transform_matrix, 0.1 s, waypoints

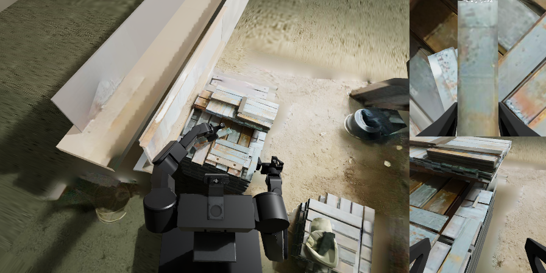R 378 -324 109, 94 -1 -35, -1 -100 -1, 99. L 561 -14 56, 29 -37 -88, -91 -40 -13, 42. Camera -163 41 1288, 50 1 -86, 2 -100 1
right matrix: 0.354 -0.009 0.935 0.378 -0.009 -1.000 -0.006 -0.324 0.935 -0.006 -0.354 0.109; gripper: 0.099
left matrix: 0.303 -0.908 0.291 0.561 -0.841 -0.398 -0.366 -0.014 0.448 -0.133 -0.884 0.056; gripper: 0.042

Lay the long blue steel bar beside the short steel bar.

right matrix: 0.360 -0.004 0.933 0.379 -0.007 -1.000 -0.002 -0.325 0.933 -0.006 -0.360 0.109
left matrix: -0.003 -0.956 0.295 0.562 -0.889 -0.133 -0.438 -0.084 0.458 -0.263 -0.849 0.076; gripper: 0.027
